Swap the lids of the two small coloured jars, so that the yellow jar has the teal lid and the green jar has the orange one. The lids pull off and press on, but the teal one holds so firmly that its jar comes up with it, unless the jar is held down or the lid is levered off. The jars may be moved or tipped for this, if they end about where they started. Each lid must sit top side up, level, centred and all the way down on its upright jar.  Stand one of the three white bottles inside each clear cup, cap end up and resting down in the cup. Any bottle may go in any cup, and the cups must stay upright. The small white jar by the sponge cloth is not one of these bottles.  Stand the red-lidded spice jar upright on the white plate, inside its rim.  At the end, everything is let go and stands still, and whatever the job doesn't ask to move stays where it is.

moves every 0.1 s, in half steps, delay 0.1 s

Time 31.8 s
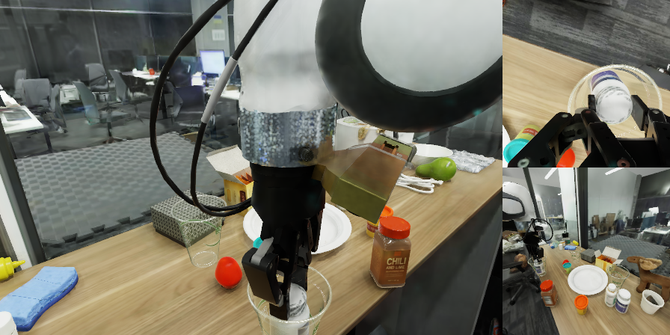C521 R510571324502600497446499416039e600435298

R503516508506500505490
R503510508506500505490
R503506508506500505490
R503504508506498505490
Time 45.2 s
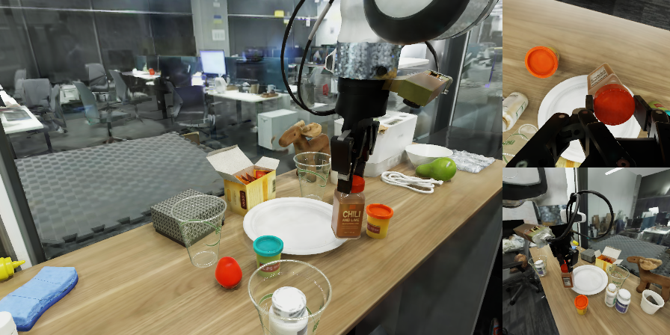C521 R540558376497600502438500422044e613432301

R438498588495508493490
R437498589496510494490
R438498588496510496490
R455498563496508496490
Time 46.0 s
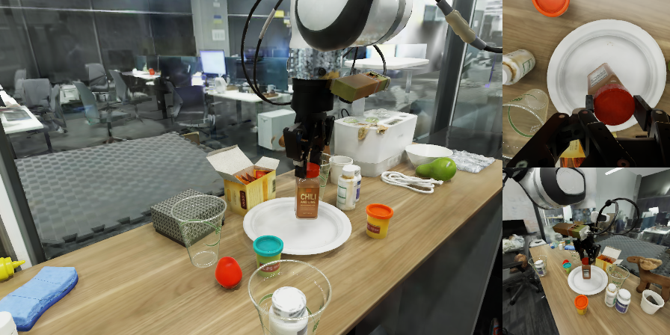C521 R527561395498600502435500424044e600441315

R479528523496504496490
R480522521497504496490
R485512517
R490510511
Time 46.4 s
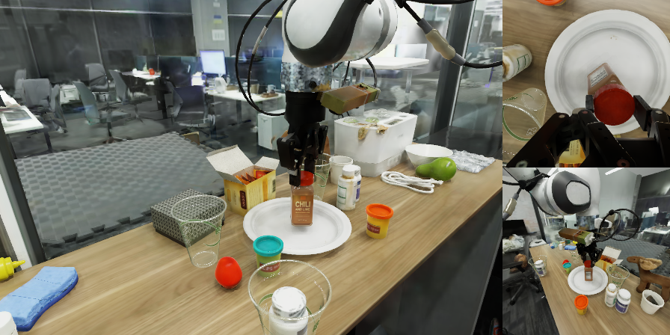C521 R525566397499600501434500425044e597444319

R494510508
R496514504
R496516504
R496514504
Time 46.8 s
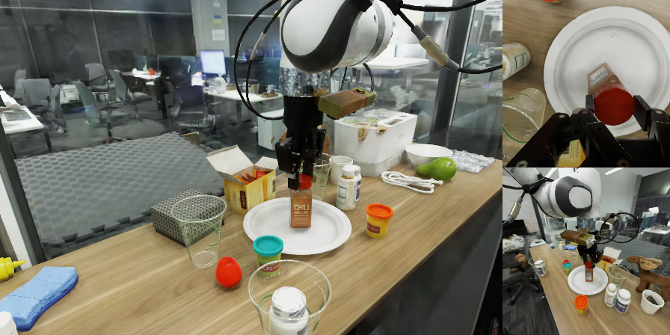C521 R524568398500600500434500425044e596445320

R493508505
R492502507
R492500507
R492502507
R492502507
R493502505
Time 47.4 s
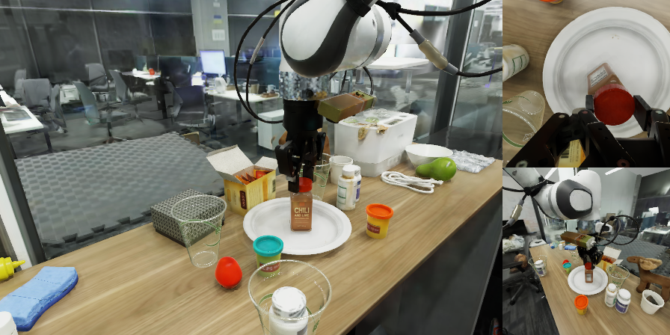C521 R524569398500600500434500425044e595446321

R496502504
R496502504
R496502503
R496502503
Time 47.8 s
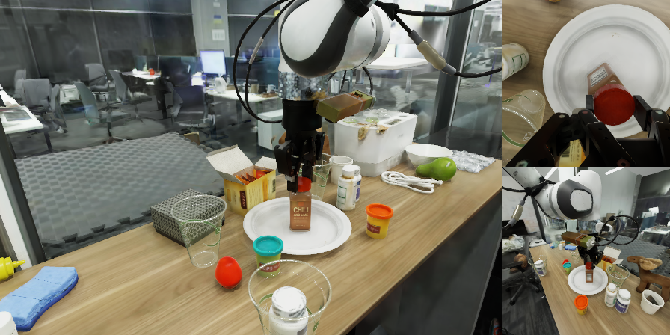C521 R524569398500600500433500425044e595446321

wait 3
R497502501500502500520
R497502501500502500520
R498500499500502500520
R498500499500500500514
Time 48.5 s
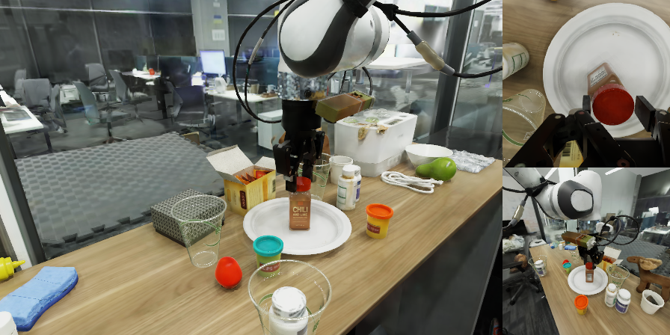C521 R524569399500600500433500426054e595446321

hold
hold
hold
hold
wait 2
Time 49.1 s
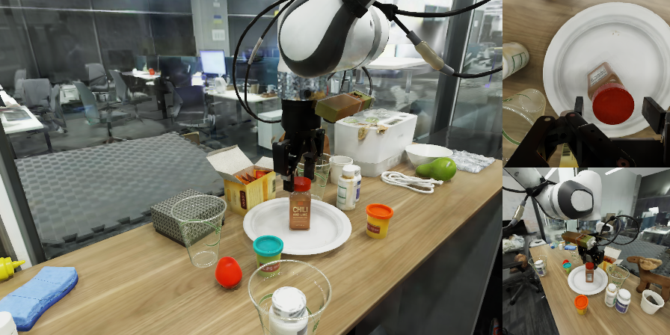C521 R524569399500600500433500426064e595447321

hold
hold
R502474501
R504446502500502500500
R523416512498516499500
